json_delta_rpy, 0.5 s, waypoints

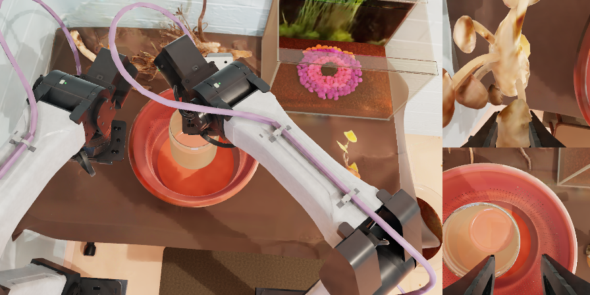R 316 -19 200, 39 -6 -92, 6 -99 9, 36. L 245 191 169, 12 20 -97, 6 -98 -19, 19. Camera -3 2 870, 36 -5 -93, 5 -100 7

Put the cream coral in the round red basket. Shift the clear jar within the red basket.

{"right": {"position": {"x": -1.9, "y": -1.5, "z": -13.3}, "rotation": {"roll": -2.4, "pitch": 1.5, "yaw": 0.5}}, "left": {"position": {"x": 0.1, "y": 0.0, "z": 0.1}, "grip": 0.00}}
